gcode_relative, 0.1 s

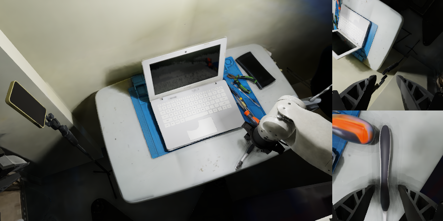R 270 -357 14, 0 0 -100, -84 -55 0, 40. L 300 268 352, 32 -33 -89, -46 77 -45, 34. Camera 116 6 860, 40 -12 -91, -28 -96 0

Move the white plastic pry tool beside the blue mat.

T1 G91 G1 X0.0 Y0.0 Z0.0 A0.0 B0.0 C0.0 S35.2
T2 G91 G1 X0.0 Y0.0 Z0.0 A0.0 B0.0 C0.0 S34.6
